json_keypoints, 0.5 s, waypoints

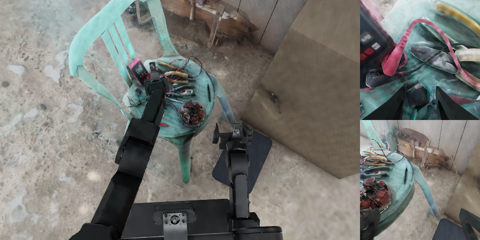R 436 -231 120, 93 -1 -36, -1 -100 -1, 100. L 687 58 17, 56 5 -83, 14 -99 4, 38. Camera 63 -8 1180, 36 -2 -93, -5 -100 1
{"right": {"points": [324.0, -229.9, 163.5, 436.6, -170.9, 121.0, 435.3, -290.4, 119.6]}, "left": {"points": [619.7, 52.2, 116.8, 690.8, 28.9, 18.6, 682.9, 86.5, 16.4]}}

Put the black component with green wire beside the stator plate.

{"right": {"points": [324.0, -228.7, 165.7, 436.6, -169.8, 123.3, 435.3, -289.1, 121.8]}, "left": {"points": [619.2, 51.8, 117.1, 689.0, 47.1, 19.1, 686.3, 66.9, 18.3]}}
